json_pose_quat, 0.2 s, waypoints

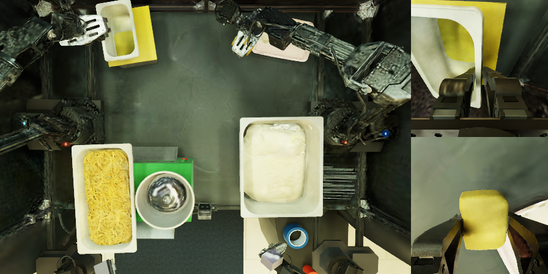R 294 -132 57, 7 11 -99, 83 -56 0, 45. L 280 314 157, 33 -19 -92, -15 96 -25, 9. Camera 0 -1 871, -5 0 -100, 0 -100 0
{"right": {"position": [0.294, -0.132, 0.057], "rotation": [0.032, -0.880, -0.470, -0.057], "gripper": 0.045}, "left": {"position": [0.280, 0.314, 0.157], "rotation": [0.158, -0.097, 0.976, -0.113], "gripper": 0.009}}

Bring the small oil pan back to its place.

{"right": {"position": [0.300, -0.162, 0.061], "rotation": [0.034, -0.882, -0.467, -0.055], "gripper": 0.000}, "left": {"position": [0.279, 0.314, 0.162], "rotation": [0.154, -0.097, 0.977, -0.113], "gripper": 0.000}}
